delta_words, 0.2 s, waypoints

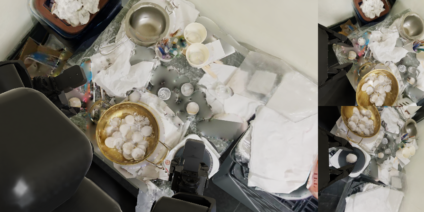R 85 1268 108, 8 90 43, 99 0 -17, 51. L -258 1300 300, 27 96 11, 37 0 -93, 58. Camera 1351, 0 98 21, 100 0 0

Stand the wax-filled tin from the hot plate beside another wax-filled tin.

R right 0 close 18 L down 7 near 1 tipnear 1 cw 1 tipleft 1 close 1
